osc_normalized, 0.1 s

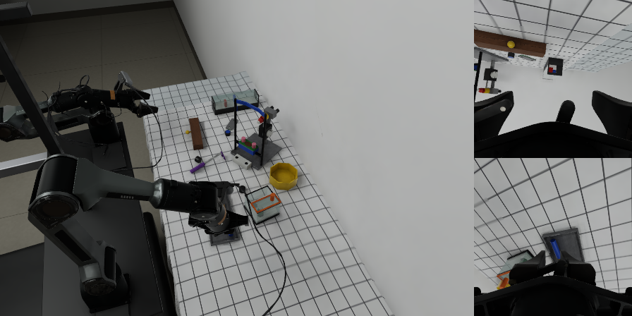R 296 -252 106, 23 24 -94, -93 35 -14, 22. L 168 319 128, 91 14 -39, -18 98 -9, 100. Camera 199 -694 836, 20 67 -72, 96 -28 0

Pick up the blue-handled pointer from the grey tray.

[0.033, 0.026, -0.060, 0.020, 0.040, 0.082, 0.55, 0.000, 0.000, 0.000, 0.000, 0.000, 0.000, -1.00]
